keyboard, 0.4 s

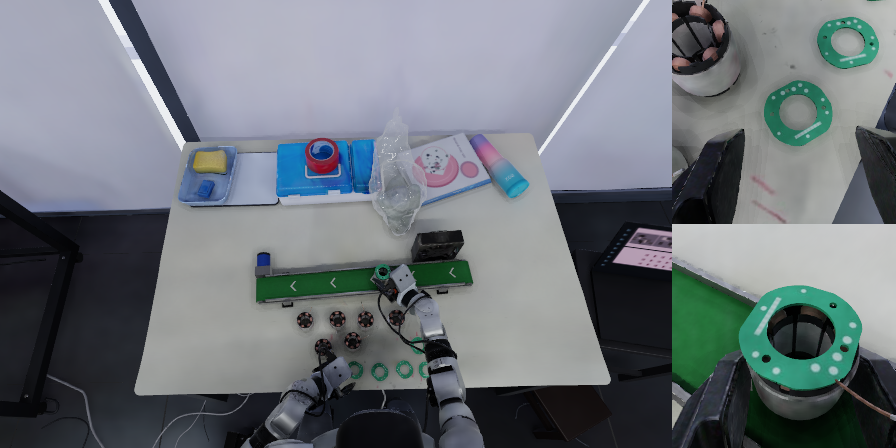R 110 1027 377, -56 42 72, 79 1 61, 44. L 7 1048 128, 62 70 37, 52 -1 -85, 53. Camera 1084, -1 89 46, 100 2 0

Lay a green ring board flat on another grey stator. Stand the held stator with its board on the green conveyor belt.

R> x8 L> w1
